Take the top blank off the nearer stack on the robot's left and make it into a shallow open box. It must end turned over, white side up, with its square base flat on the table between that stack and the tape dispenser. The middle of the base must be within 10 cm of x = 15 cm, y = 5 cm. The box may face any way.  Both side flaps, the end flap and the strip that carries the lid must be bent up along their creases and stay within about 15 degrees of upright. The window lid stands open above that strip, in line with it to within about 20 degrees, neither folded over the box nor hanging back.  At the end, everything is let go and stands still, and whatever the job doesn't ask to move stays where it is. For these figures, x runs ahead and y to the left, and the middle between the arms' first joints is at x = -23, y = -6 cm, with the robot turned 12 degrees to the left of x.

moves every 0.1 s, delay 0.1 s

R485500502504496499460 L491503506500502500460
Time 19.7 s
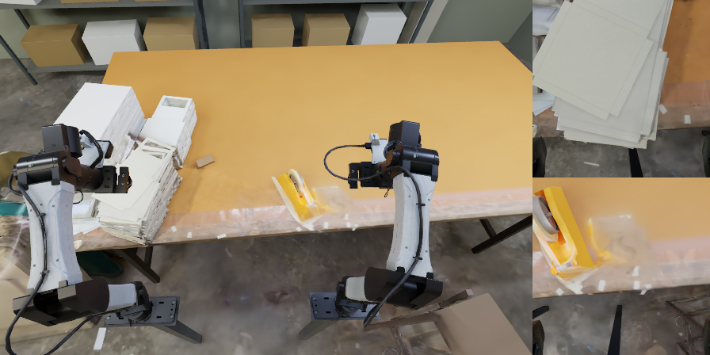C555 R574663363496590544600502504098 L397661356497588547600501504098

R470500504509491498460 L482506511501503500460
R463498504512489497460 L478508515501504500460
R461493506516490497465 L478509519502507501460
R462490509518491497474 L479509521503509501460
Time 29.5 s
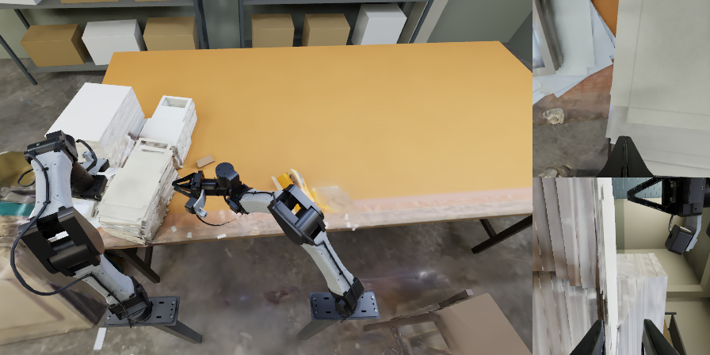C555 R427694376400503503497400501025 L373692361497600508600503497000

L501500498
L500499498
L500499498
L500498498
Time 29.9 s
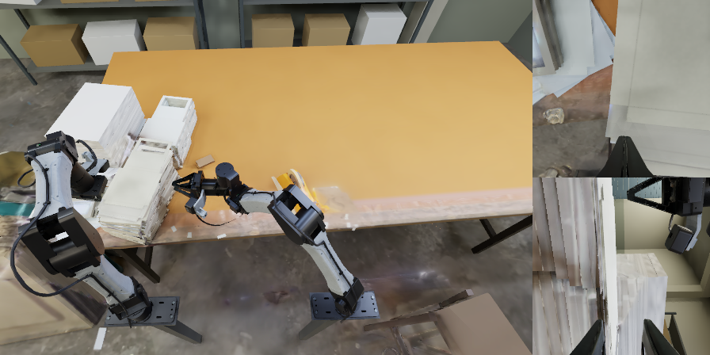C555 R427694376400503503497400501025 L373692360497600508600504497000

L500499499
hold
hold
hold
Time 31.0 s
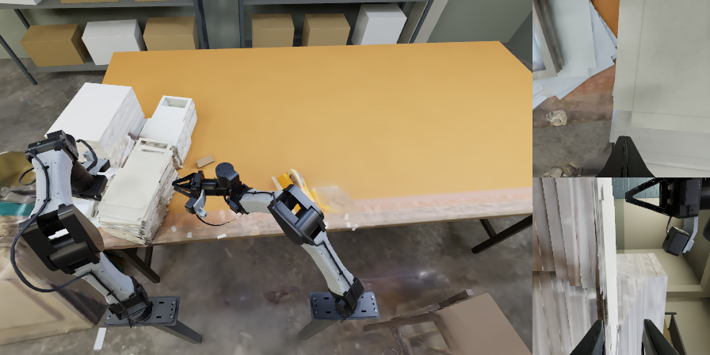C555 R427694376400503503497400501025 L372693362497600505600503493000

L501509500494506497500
L502507499496504498500
L502509499497503498500
L502509499497503498500
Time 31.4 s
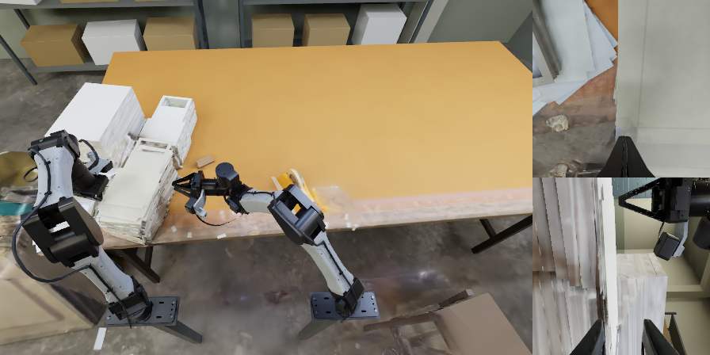C555 R427694376400503503497400501025 L371695363499600501599501489000

L502512499497502498500
L502513500497502498500
L501512500498502499500
L501509501
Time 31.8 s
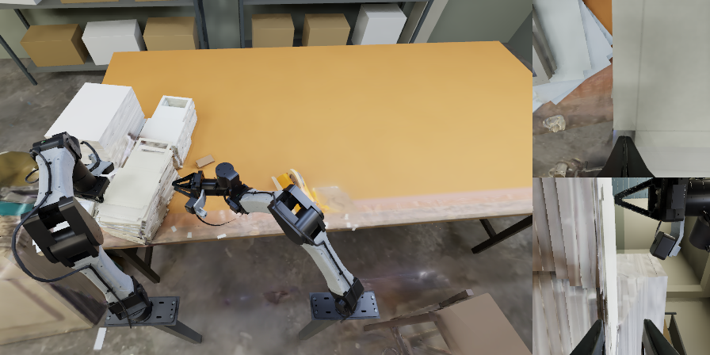C555 R427694376400503503497400501025 L372697362500600500599500488000

L501507501
L501505501
L501504500
L501504500
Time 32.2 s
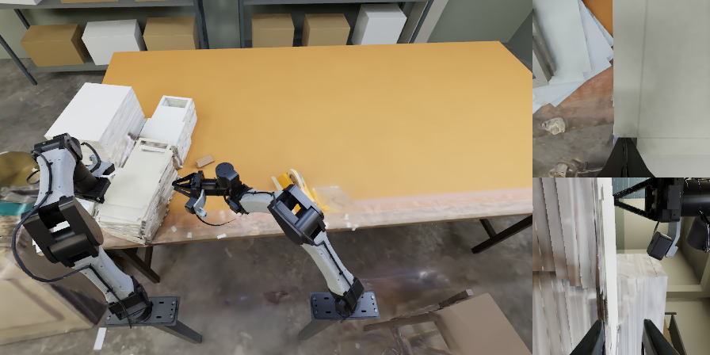C555 R427694376400503503497400501025 L372698362500600500599500488000

L501504500
L501504500
L501504500
L500504499
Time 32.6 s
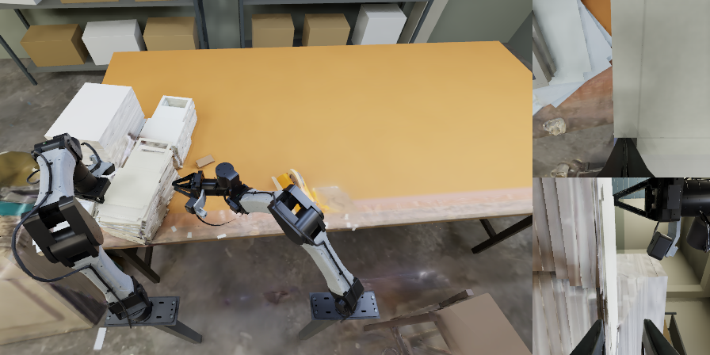C555 R427694376400503503497400501025 L371698362500600500599500487000

L500504500
L500503500
L500503500
L500503500
L500503501
L500503501
L500503500
L500503500
L500503500
R499500496500506500500 L506503503499502499500
R498500491500511500500 L511503505499504499500
R500500492500511500500 L516503507499505499500
R499494491500507501500 L521503509499507498500
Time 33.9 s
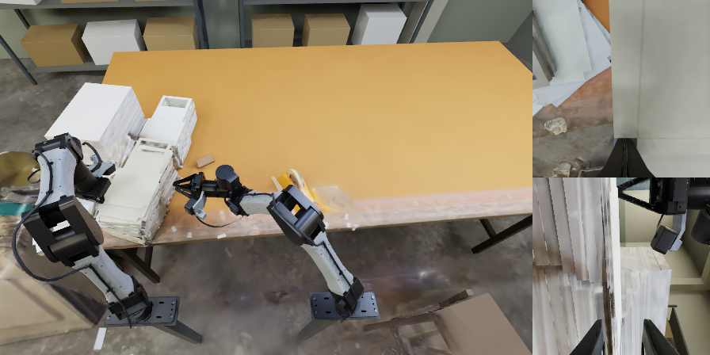C555 R427698376400504508496400502025 L372698362499600499599501486000

R500480496502504503500 L525503511500508497500
R503476500503503504500 L528503512501508496500
R504478500503502503500 L529504512501508495500
R504478499503501503500 L530504512501507494500
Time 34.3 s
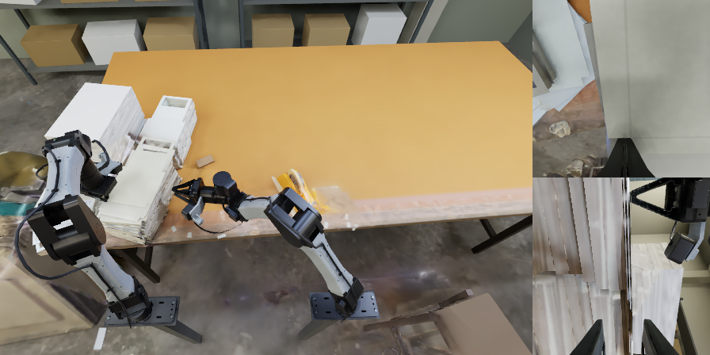C555 R426700375401506512495400503025 L375698364495600498598504479000

R504480498502501503500 L531503511501507494500
R502484498502500503500 L531504510501507493500
R501493499 L527504508501505493500
R500502499 L521504506501503493500
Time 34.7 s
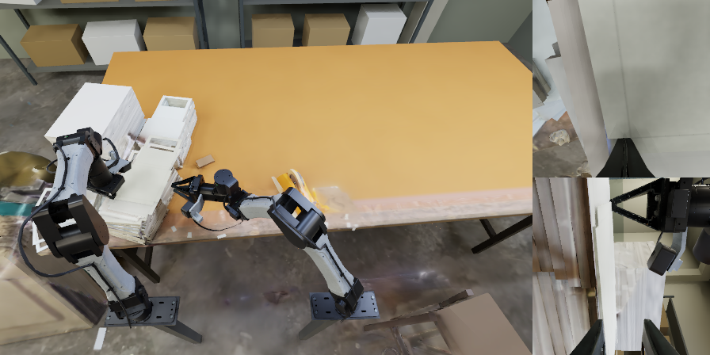C555 R427694375401502513498400500025 L380698367494600498596505473000

R500506500 L517492504501502493500
R500506499 L515481503500501493500
R500505499 L516470503507498493536
R500505500 L514459500514493495536
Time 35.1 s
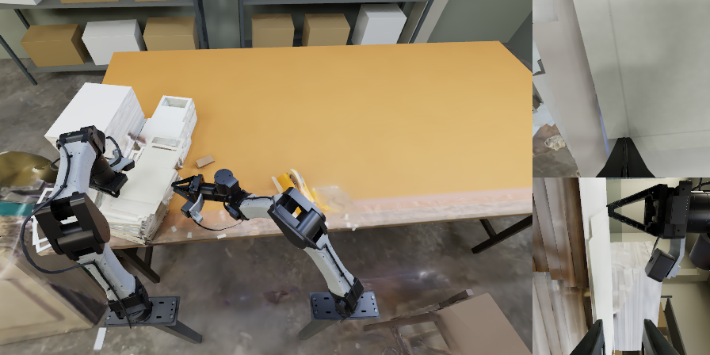C555 R427693375401501513499400500025 L382698368498600497596501471006

R500504500 L513451493519489496524
R500504500 L513443490523487497500
R499504500 L516441486524486497500
R499503500 L516445484523484496500
